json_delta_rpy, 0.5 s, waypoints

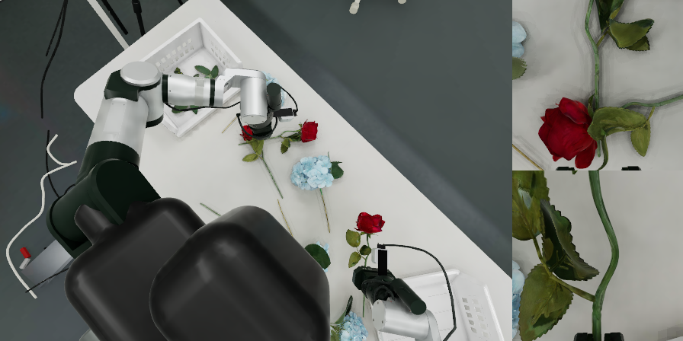R 298 -324 133, 23 20 -95, 65 -76 0, 4. L 384 234 157, 9 -7 -99, -55 -83 1, 24. Camera 153 20 1056, 13 13 -98, 72 -69 0

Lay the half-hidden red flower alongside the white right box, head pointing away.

{"right": {"position": {"x": 44.2, "y": -8.1, "z": 43.8}, "rotation": {"roll": 0.0, "pitch": -0.7, "yaw": -12.7}, "grip": 0.00}, "left": {"position": {"x": -0.3, "y": -0.1, "z": -0.3}, "rotation": {"roll": 0.0, "pitch": 0.0, "yaw": 0.1}, "grip": 0.27}}
